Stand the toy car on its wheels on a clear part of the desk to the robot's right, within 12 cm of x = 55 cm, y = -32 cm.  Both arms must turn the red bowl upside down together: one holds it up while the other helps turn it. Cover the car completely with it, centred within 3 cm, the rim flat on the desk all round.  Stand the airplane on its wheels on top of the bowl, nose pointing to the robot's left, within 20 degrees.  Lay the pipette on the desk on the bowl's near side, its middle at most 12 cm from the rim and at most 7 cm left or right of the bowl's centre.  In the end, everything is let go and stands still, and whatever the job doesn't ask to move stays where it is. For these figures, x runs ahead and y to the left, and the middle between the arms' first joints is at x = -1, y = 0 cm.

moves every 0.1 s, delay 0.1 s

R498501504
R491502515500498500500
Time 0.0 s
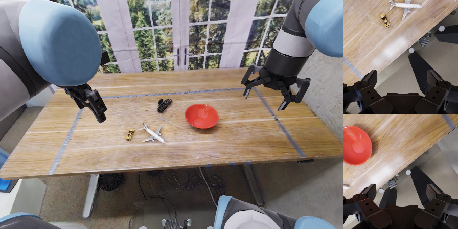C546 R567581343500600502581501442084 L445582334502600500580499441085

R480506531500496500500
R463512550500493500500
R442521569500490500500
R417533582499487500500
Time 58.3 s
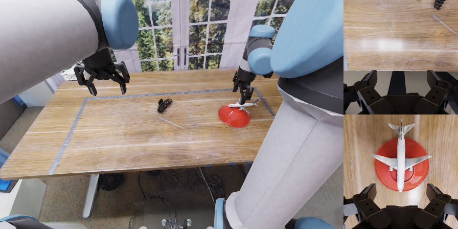C546 R579626402500600500508500400084 L450584359500600500600500508085

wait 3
R498501501
R490502502500502500500
R478504505500504500500
R463506508500508500500
R447508511500511500500
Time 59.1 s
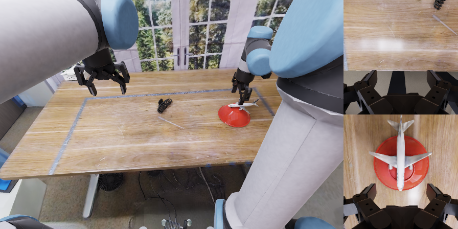C546 R576627403500600500506500400084 L450584359500600500600500508085

R432511513500514500500
R419513513501516500500
R407515511501518500500
R397517507501520500500
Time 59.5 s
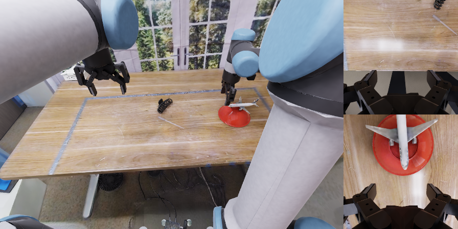C546 R559630405500600499494499400084 L450584359500600500600500508085

R390519503501521500500
R385520497501522500500
R383520492501522500500
R384520486501522500500
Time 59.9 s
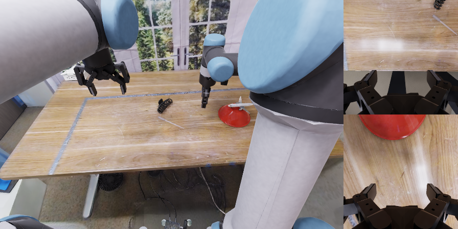C546 R533635405500600500477500403084 L450584359500600500600500508085

R389520481500521500500
R396519478500519500500
R406518476500517500500
R419515477501515500500
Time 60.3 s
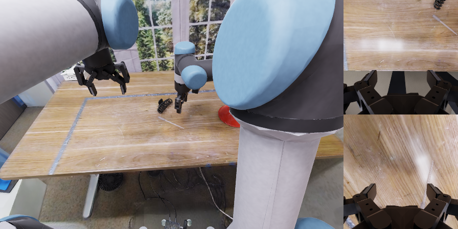C546 R508641400500600499460499408084 L450584359500600500600500508085

R434512480501512500500
R451508485501509500500
R468505490501506500500
R481502495501504500500
